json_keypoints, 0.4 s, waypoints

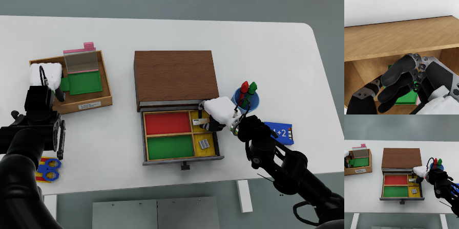R 438 -43 41, -5 60 -80, 99 10 1, 18, tips -45 124 183, -48 165 202, -49 123 148, -68 130 138, -87 137 128. L 551 370 34, 18 -35 -92, 98 17 13, 41, tips 36 106 189, 38 182 200, 43 125 148, 65 130 140, 85 134 133. Camera 136 203 911, 34 -17 -92, -4 -99 17
{"right": {"points": [444.2, -114.9, 136.7, 419.1, -44.6, 40.9, 456.7, -40.8, 41.3], "thumb": [-44.6, 124.1, 182.8], "index": [-48.0, 165.4, 202.0], "middle": [-49.2, 123.3, 148.4], "ring": [-68.2, 129.9, 137.6], "little": [-87.5, 136.5, 127.8]}, "left": {"points": [529.2, 412.8, 143.9, 580.8, 375.4, 37.8, 521.4, 365.2, 30.0], "thumb": [36.1, 106.0, 189.1], "index": [38.4, 182.2, 200.1], "middle": [43.3, 125.0, 147.7], "ring": [64.5, 130.0, 140.3], "little": [85.4, 134.0, 132.8]}}

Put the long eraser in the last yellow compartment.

{"right": {"points": [445.1, -116.2, 136.5, 429.1, -45.4, 40.4, 449.0, -43.5, 40.6], "thumb": [-44.6, 124.0, 182.9], "index": [-48.0, 165.5, 202.1], "little": [-87.4, 136.5, 127.8]}, "left": {"points": [528.7, 412.4, 133.5, 559.9, 371.4, 24.7, 540.3, 368.0, 22.2], "thumb": [36.1, 105.8, 189.1], "index": [38.4, 181.9, 200.1]}}
